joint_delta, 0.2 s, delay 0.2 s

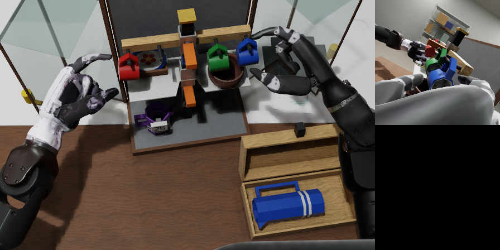R joints -44 -15 0 28 -3 -23 24, 549 -53 242, -8 99 13, 86 0 51, 47, tips -26 85 165, -28 153 171, -36 102 114, -47 103 106, -63 105 95. L joints -30 39 -25 1 -56 3 7, 517 186 228, 17 -92 36, 97 22 11, 54, tips 15 98 155, 12 171 153, 27 113 100, 43 111 100, 65 111 101. Camera 97 54 858, 46 0 -89, 1 -100 0

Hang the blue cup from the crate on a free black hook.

R540460494440509512522507t500500500 L500500500500500500500504t500501500m500500500
